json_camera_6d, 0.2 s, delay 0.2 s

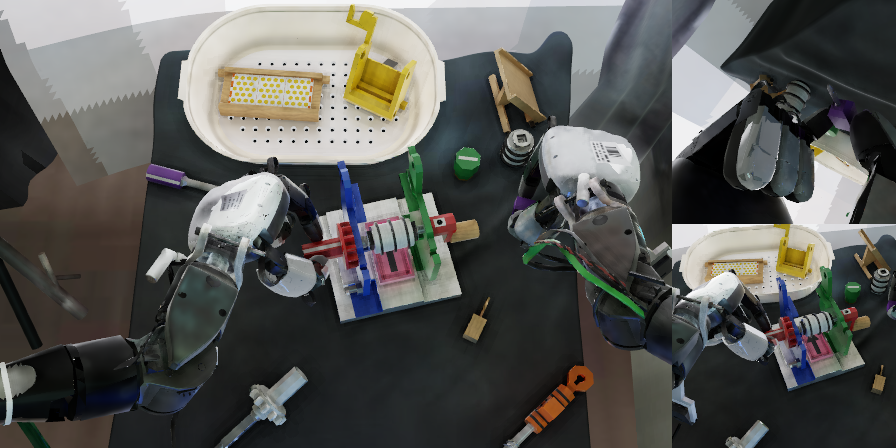R 210 -21 857, -46 19 86, -25 91 -34, 15, tips 16 94 79, 17 54 82, 20 76 14, 36 76 4, 53 77 -6. L -19 27 807, 93 -3 36, -20 -87 46, 17, tips 43 -91 60, 38 -47 63, 22 -65 6, 36 -66 -10, 51 -64 -22. Camera 843, -2 -37 -93
{"right": {"position": [0.210, -0.021, 0.857], "rotation": [0.850, 0.373, 0.371, -0.251, 0.907, -0.338], "gripper": 0.015, "thumb": [0.016, 0.094, 0.079], "index": [0.017, 0.054, 0.082], "middle": [0.020, 0.076, 0.014], "ring": [0.036, 0.076, 0.004], "little": [0.053, 0.077, -0.006]}, "left": {"position": [-0.019, 0.027, 0.807], "rotation": [-0.299, 0.498, 0.814, -0.205, -0.867, 0.455], "gripper": 0.017, "thumb": [0.043, -0.091, 0.060], "index": [0.038, -0.047, 0.063], "middle": [0.022, -0.065, 0.006], "ring": [0.036, -0.066, -0.010], "little": [0.051, -0.064, -0.022]}}

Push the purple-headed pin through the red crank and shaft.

{"right": {"position": [0.211, -0.018, 0.856], "rotation": [0.861, 0.324, 0.392, -0.188, 0.919, -0.346], "gripper": 0.000, "thumb": [0.016, 0.095, 0.079], "index": [0.017, 0.054, 0.082], "middle": [0.020, 0.076, 0.014], "ring": [0.036, 0.076, 0.004], "little": [0.053, 0.077, -0.006]}, "left": {"position": [-0.019, 0.027, 0.808], "rotation": [-0.298, 0.499, 0.814, -0.205, -0.866, 0.456], "gripper": 0.000, "thumb": [0.043, -0.092, 0.060], "index": [0.038, -0.047, 0.063], "middle": [0.022, -0.065, 0.006], "ring": [0.036, -0.066, -0.010], "little": [0.051, -0.064, -0.022]}}
